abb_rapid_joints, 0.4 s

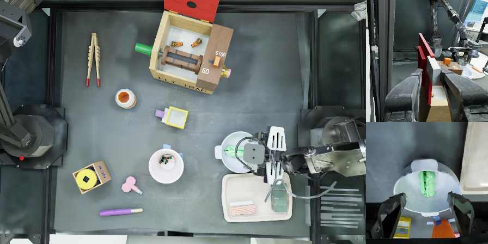R joints 17 -25 59 -18 33 36, -47 -206 77, 3 43 -90, -100 8 0, 64. L joints 67 37 -19 88 -91 -85, 376 66 261, -41 -91 4, -88 40 24, 22. Camera -8 -1 910, 6 0 -100, 1 -100 0
T_ROB_R: MoveAbsJ [16.9,-25.1,58.8,-17.6,32.7,35.8], vmax, fine, tool0;
T_ROB_R: g_MoveTo 63.9;
T_ROB_L: MoveAbsJ [67.1,37.4,-18.7,88.3,-91.1,-85.1], vmax, fine, tool0;
T_ROB_L: g_MoveTo 21.5;

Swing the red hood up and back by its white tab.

T_ROB_R: g_MoveTo 64.2;
T_ROB_L: MoveAbsJ [67.2,38.4,-20.0,87.8,-90.8,-87.4], vmax, fine, tool0;
T_ROB_L: g_MoveTo 20.8;
